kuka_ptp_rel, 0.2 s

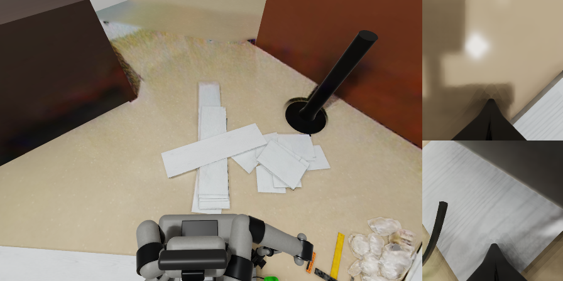R joints 10 80 -58 -89 -40 -42 -34, -92 -290 21, -63 40 -66, 70 67 -26, 0. L joints 28 -5 122 -79 43 70 2, -246 436 14, 0 33 -94, 71 67 23, 0. Camera 34 -36 1331, 49 -3 -87, -2 -100 2

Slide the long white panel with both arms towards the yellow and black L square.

R: PTP_REL {A1 -0.09, A2 -0.02, A3 -0.08, A4 -0.07, A5 0.29, A6 -0.01, A7 -0.43}
L: PTP_REL {A1 0.10, A2 -0.08, A3 -0.08, A4 -0.05, A5 0.19, A6 -0.03, A7 0.09}
